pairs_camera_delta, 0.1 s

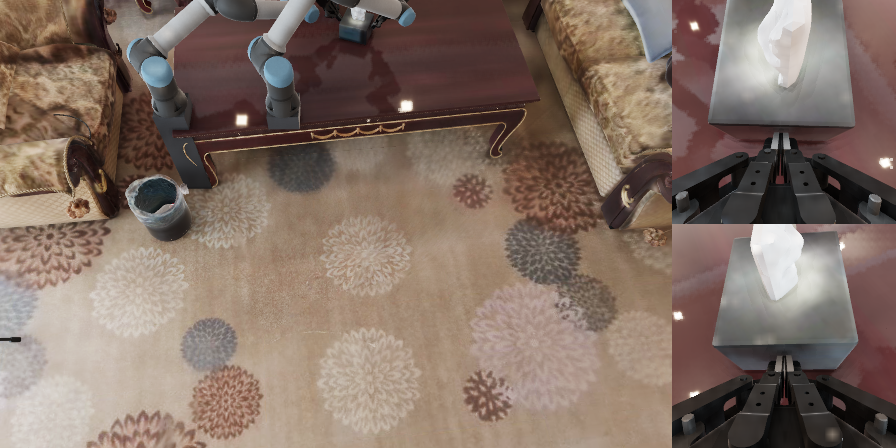R 16 -1023 2639, 62 49 61, -33 87 -37, 1. L 187 -970 2604, -47 25 84, 34 -83 44, 1. Camera 2444, 0 -47 -88

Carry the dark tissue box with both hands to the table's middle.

R: position x=+4 y=-18 z=-39 rotation rx=+0.1 ry=+0.5 rz=+0.0 grip=-1 | L: position x=-2 y=-20 z=-37 rotation rx=+0.0 ry=+0.0 rz=-0.1 grip=-1
